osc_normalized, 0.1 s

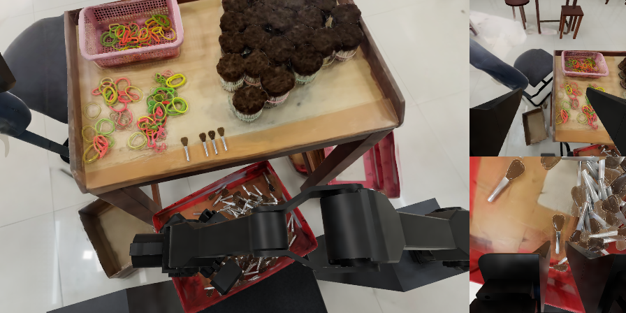R 98 105 -132, -1 1 -100, -82 -57 0, 19. L 355 312 289, 76 1 -65, 2 -100 1, 85. Camera 51 42 577, 34 -9 -94, -27 -96 0

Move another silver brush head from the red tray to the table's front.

[0.001, -0.003, -0.008, 0.000, 0.000, 0.000, 0.54, 0.000, 0.000, 0.000, 0.000, 0.000, 0.000, -0.99]
